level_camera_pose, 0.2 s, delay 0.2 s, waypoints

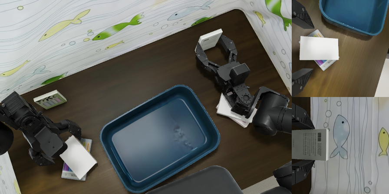R 218 965 446, -37 18 91, 92 0 38, 77. L -245 942 68, 24 94 -24, -72 1 -69, 98. Camera 1032, 0 97 24, 100 0 0
R555741362463518591592500538077 L439736267524594476428501431098

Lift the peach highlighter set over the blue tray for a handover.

R554742361463518591593499538099 L442746264524594476428500431099
